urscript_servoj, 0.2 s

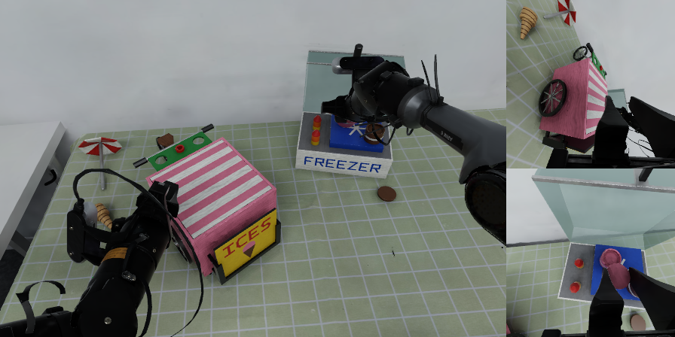R joints 17 127 -108 -24 39 35, 577 -188 134, 64 -4 -77, -7 -100 -1, 38. L joints -52 73 -26 -74 -48 -25, 309 157 210, 94 -9 -32, 27 -36 89, 32. Camera 17 9 606, 66 3 -75, 0 -100 -5
servoj([0.3042, 2.2239, -1.8909, -0.4263, 0.6821, 0.6145]) # right
rq_move(157) # right
servoj([-0.9147, 1.2767, -0.4575, -1.2955, -0.8335, -0.4422]) # left
rq_move(174) # left

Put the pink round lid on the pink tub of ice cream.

servoj([0.3112, 2.2156, -1.8968, -0.4437, 0.6867, 0.6244]) # right
rq_move(168) # right
rq_move(173) # left
